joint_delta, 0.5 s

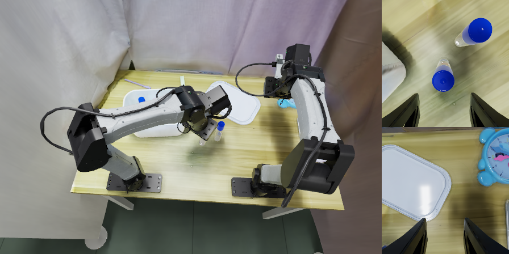R joints -6 74 67 -54 -2 -3, 312 -260 196, 48 -2 -88, -5 -100 0, 41. L joints -60 80 66 -61 -7 -24, 165 -9 154, 24 -17 -96, -56 -83 0, 53. Camera -187 26 833, 47 1 -88, 4 -100 2

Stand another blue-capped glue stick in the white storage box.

R500500500500500500501 L510529438592500506501
